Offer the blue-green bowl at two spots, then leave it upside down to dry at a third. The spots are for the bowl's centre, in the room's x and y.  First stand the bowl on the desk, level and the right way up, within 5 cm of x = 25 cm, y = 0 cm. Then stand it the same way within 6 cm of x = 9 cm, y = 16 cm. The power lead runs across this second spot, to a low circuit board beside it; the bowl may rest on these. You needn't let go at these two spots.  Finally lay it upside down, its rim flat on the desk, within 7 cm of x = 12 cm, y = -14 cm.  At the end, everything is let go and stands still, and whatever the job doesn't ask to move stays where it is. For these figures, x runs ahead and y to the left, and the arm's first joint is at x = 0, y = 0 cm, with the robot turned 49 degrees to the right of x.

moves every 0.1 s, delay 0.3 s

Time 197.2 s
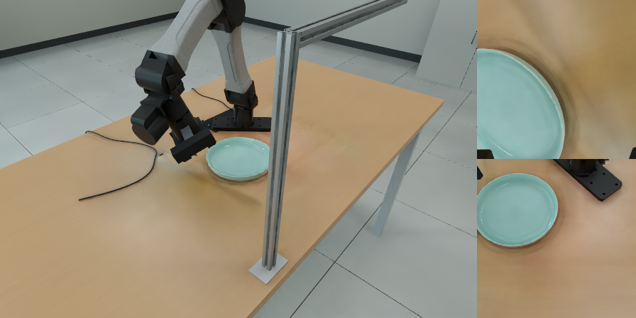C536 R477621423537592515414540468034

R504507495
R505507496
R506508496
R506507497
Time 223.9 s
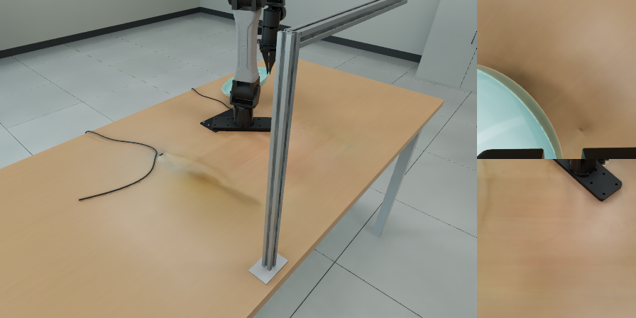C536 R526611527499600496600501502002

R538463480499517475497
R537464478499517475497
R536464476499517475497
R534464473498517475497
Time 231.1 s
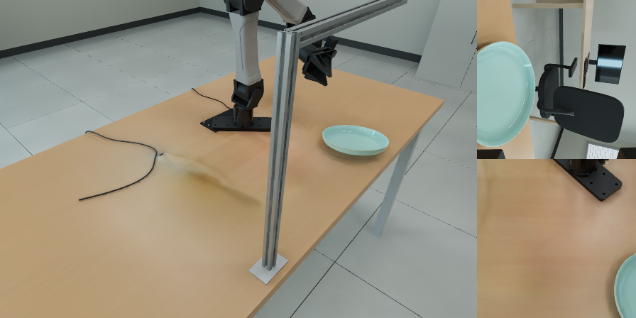C536 R564596472558532426522405477029

R480546521522500517508
R480547518519499516515
R479546513514499516508
R478540507509499516505
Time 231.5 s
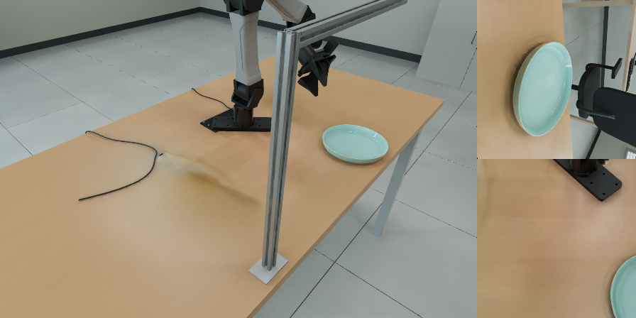C536 R561606477551555434534416457048

R481535504506499513506
R483533502504499512506
R483530500502499511505
R483527498501499510500
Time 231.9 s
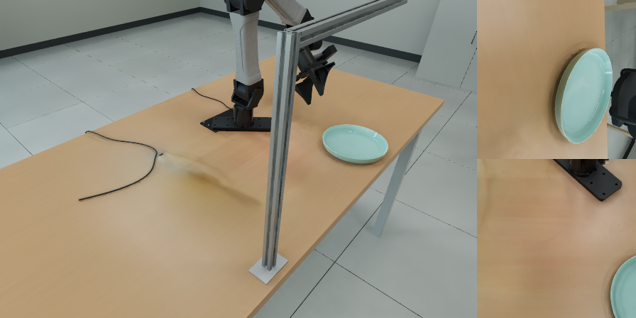C536 R559615482547568444539427444062

R483522498501499509500
R484521497500499509500
R485521498500499508500
R484522498499499508500
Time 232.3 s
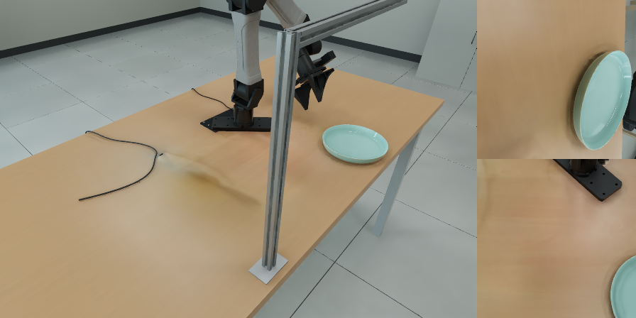C536 R558620483545572447542430442067

R484522497499499508500
R484519496499500508500
R485515496499500507500
R485513496499500507500
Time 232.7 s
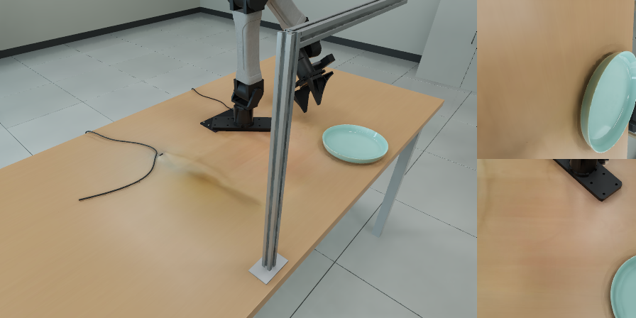C536 R558623483545572448543431441067

R485513496499500507500
R486513496499500507500
R485513496499500507500
R488510498500500505500
R493506500501500503500
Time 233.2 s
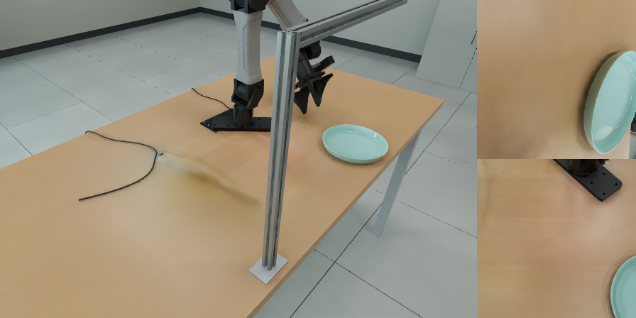C536 R557624483544573447544432442067

R496503500
R498502500
hold
hold
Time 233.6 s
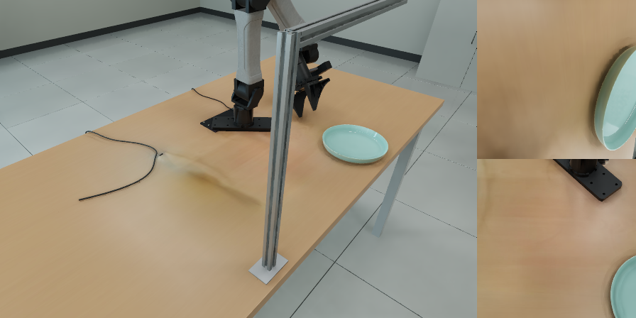C536 R554627482540575447548434442067

hold
hold
R497499503
R495499506
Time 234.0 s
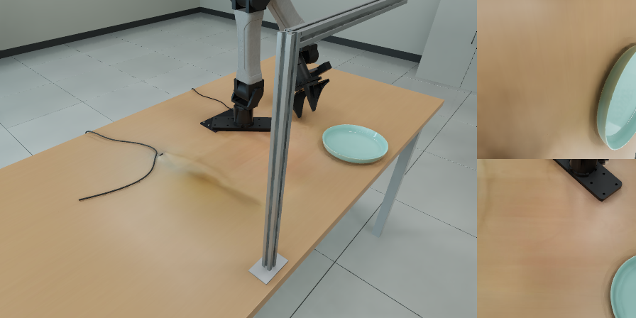C536 R554627483540575447547434442067

R492499511
R491499515
R491499519
R493498523503502497500
R495495525504503496500
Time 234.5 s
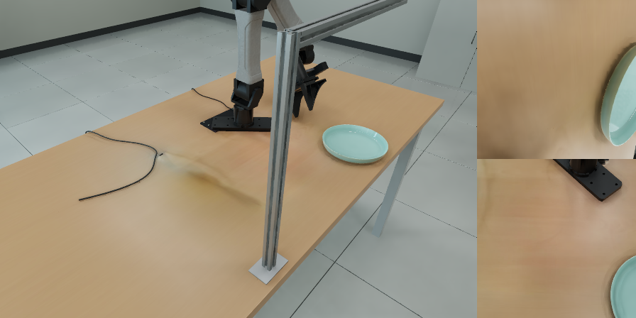C536 R551628484539575446550434444067

R495492525505503495500
R497479522505503495500
R499467520505503496500
R504453517506503495500
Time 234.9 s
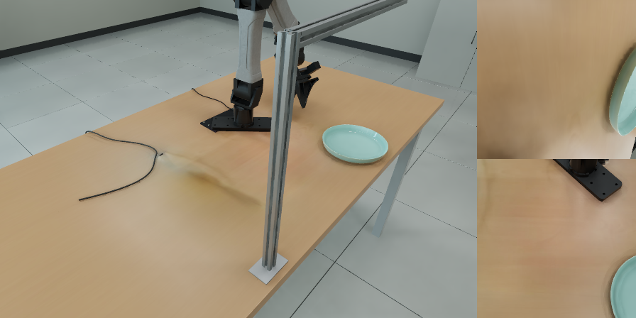C536 R546627488539574445551433446067

R507444515508502494500
R508459513509501494500
R508479512508500494500
R505492508505500497500
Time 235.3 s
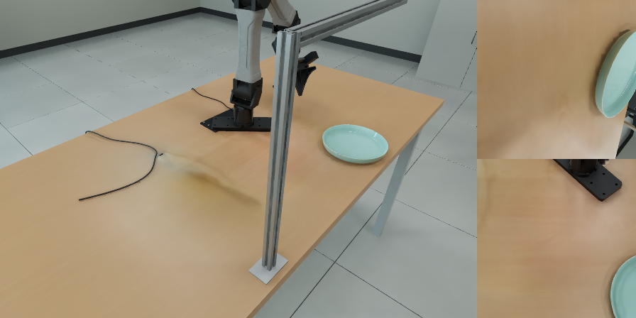C536 R543616491537573442551432447067

R504493506504500497500
R504493505504500497500
R504493505504500497500
R503494505504500498500
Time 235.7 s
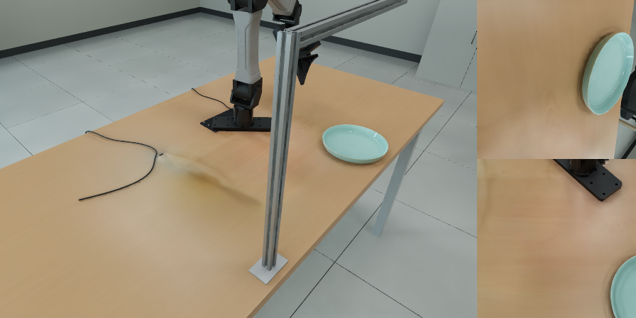C536 R544610493539574445549433444067

R503495504503500498500
R501498502
hold
hold
hold
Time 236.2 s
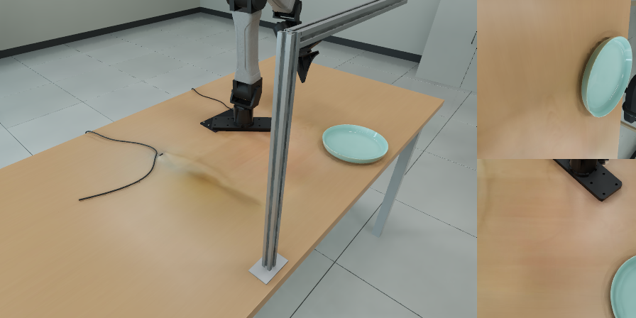C536 R545609494540575447547434442067

R503500497502503501500
R507502495505507502500
R512503490508511504500
R516504487511514506500
R517505485513515507500
R517506485514514507500
R516507484515514507493
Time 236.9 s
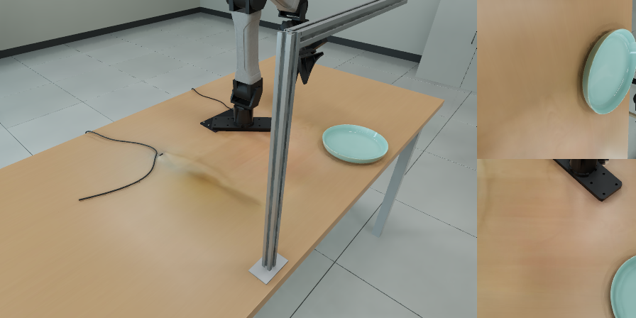C536 R548609492534578448541438434067

R516507483515514506493
R515508482516514505490
R515509481516513505500
R514509480516513505488
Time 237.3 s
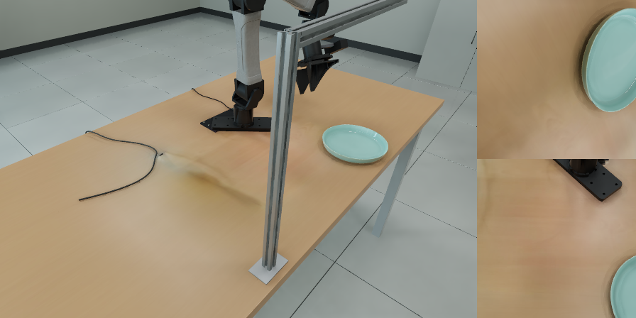C536 R553610486520587455528451418060

R514510480517513504495
R513512479517513504490
R512514478517513504500
R511514478517513503491
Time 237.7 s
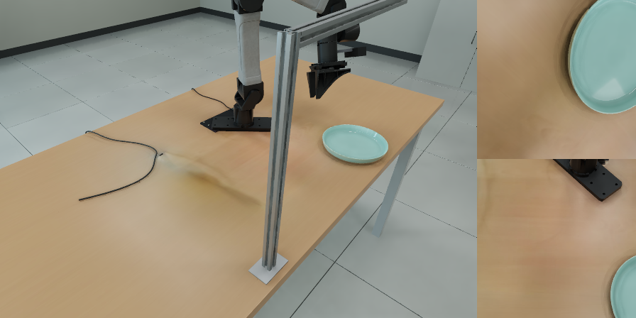C536 R559611478510594467510466406046

R511514477517514502500
R510514476518514501500
R510514475518514499500
R509514474518514498500
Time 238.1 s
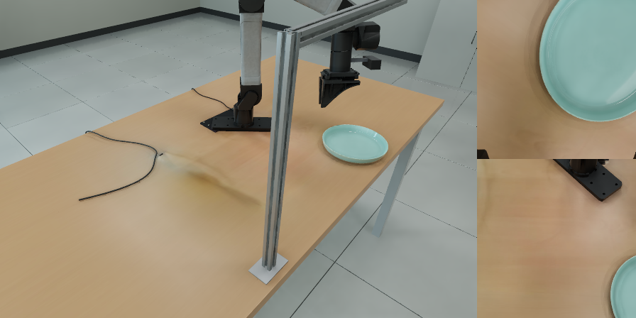C536 R562614469504598482490482402036

R508514473518514498500
R507514472517514497500
R506515471517514496500
R504514471517514495500
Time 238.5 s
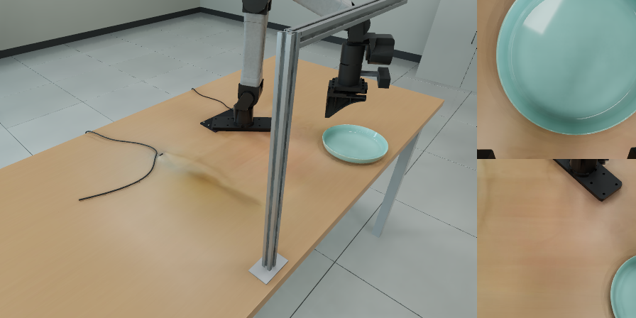C536 R565616460504600497469499405034

R503515470517514494500
R503512481512508495500
R502512483510507495500
R501511483510507495500
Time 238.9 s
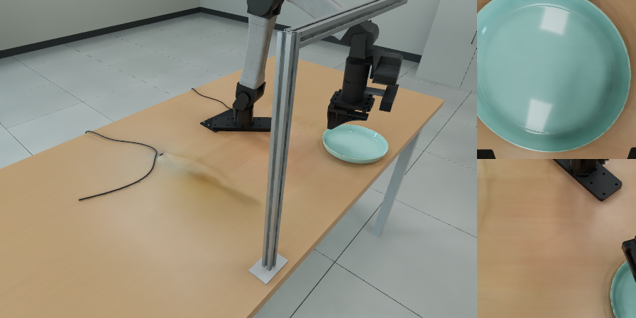C536 R565618449510599512451516414034

R500512480510508496500
R499512484508506497500
R500511488506504497500
R501510489505503497500
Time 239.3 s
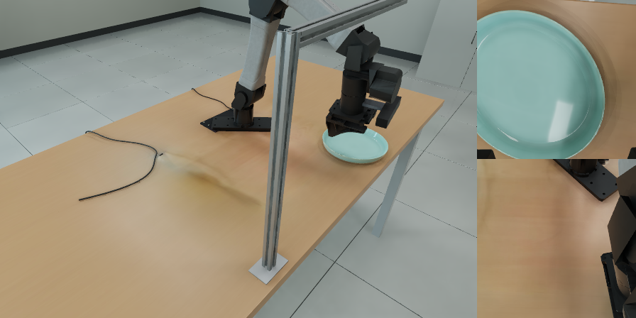C536 R566620443517596521442527423034

R500510488505503498500
R499511488505503498500
R498511488505503498500
R498511488505503498500
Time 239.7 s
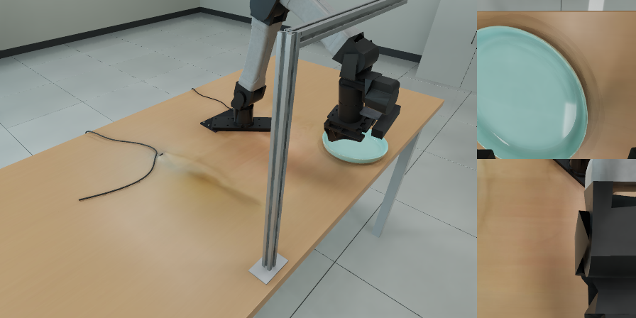C536 R565621439522594525438533429034

R499510490504503499500
R499509493503501499500
R499509495
R499509496
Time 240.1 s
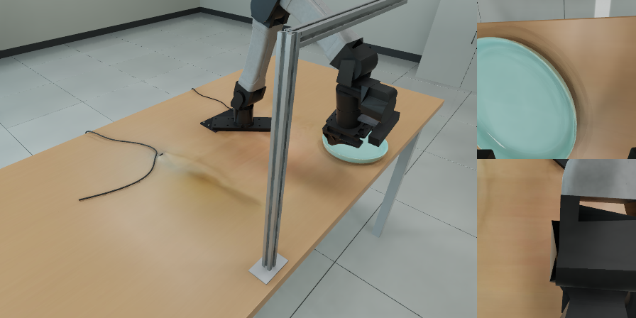C536 R565621436525593527436537433034

R499509496
R499510496
R499510496
R498508497
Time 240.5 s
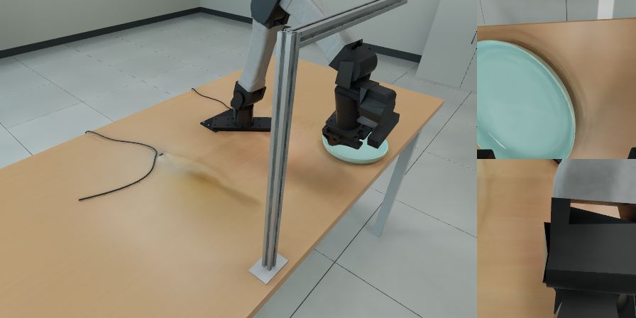C536 R565621436527592528435539434034

R499504498
R500502499
hold
hold
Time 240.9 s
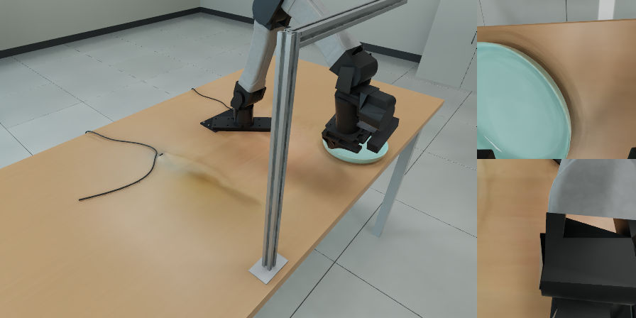C536 R565623435526592529435539435034

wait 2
R501502498
R503504496
R503504495
R504504495
R504505495
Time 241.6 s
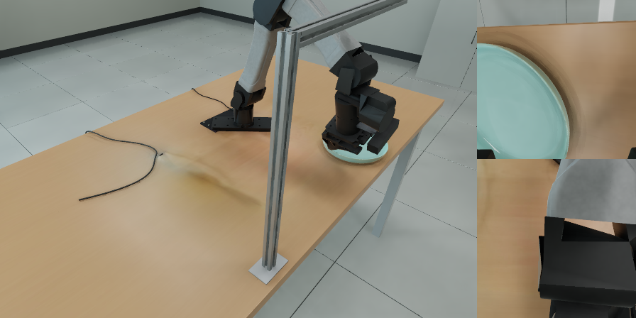C536 R565624435526592529436539434034

R503504496
R502505498
R503505498
R503505498
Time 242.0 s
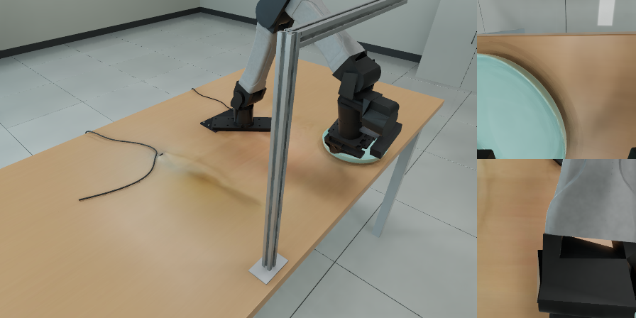C536 R566626433526592529436539434034

R503506500
R503506501
R502505502
R502506505
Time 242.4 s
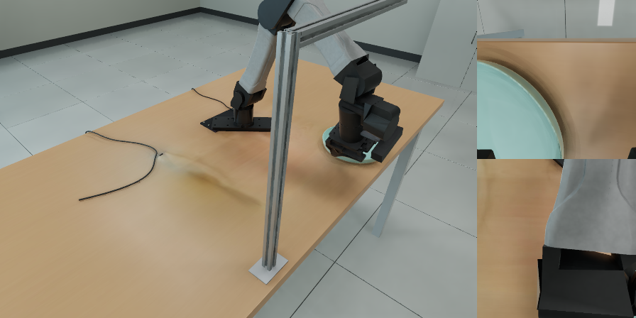C536 R567628432526592529436539434034

R502508506
R501508507
R499509509502501502500
R499510511502501503500
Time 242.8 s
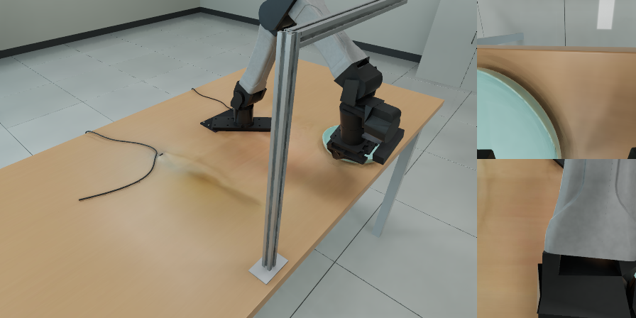C536 R568629431528592528436539434034

R497510513503501503500
R496512515504501504500
R496514515504501504500
R496512514504501504500
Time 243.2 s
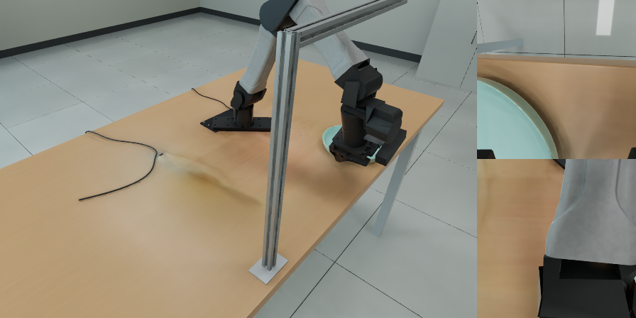C536 R570630430529592526437539433034

R496512515504501504500
R496513515503501504500
R496512515503501504500
R500500500500500500500
